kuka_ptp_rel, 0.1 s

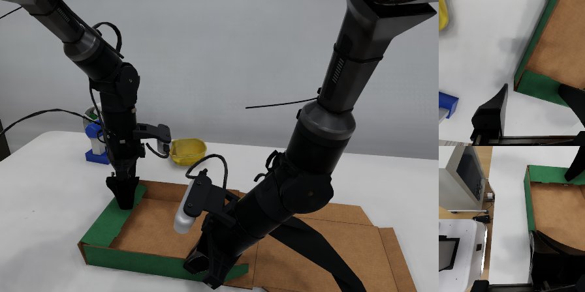R joints 42 125 -49 -61 -29 17, 214 46 39, 3 64 -77, 100 2 5, 2. L joints -14 124 -74 2 43 52, 371 221 47, -2 0 -100, -92 -38 2, 100. Camera -167 -73 435, 88 18 -45, 20 -98 0

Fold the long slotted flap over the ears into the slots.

R: PTP_REL {A1 0.05, A2 0.02, A3 -0.07, A4 -0.02, A5 0.04, A6 0.07}
R: GRIP(0.0)
L: PTP_REL {A1 0.22, A2 -0.70, A3 1.56, A4 0.00, A5 -0.63, A6 -6.46}
L: GRIP(82.8)
